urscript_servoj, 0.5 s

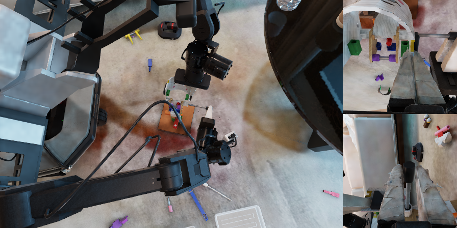R joints 17 137 -92 -54 57 46, 434 -13 197, 23 96 -16, -2 -16 -99, 13. L joints -46 118 -110 36 26 -106, 362 26 267, -5 -16 -99, 97 -24 -1, 4. Camera 298 -308 987, 0 33 -94, 100 0 0
servoj([0.3010, 2.3972, -1.6084, -0.9437, 1.0021, 0.7948]) # right
rq_move(223) # right
servoj([-0.8005, 2.0678, -1.9126, 0.6337, 0.4463, -1.8534]) # left
rq_move(246) # left

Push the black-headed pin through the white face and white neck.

servoj([0.3010, 2.3880, -1.5779, -0.9668, 0.9909, 0.7948]) # right
rq_move(230) # right
servoj([-0.8018, 2.0712, -1.9210, 0.6425, 0.4468, -1.8514]) # left
rq_move(255) # left
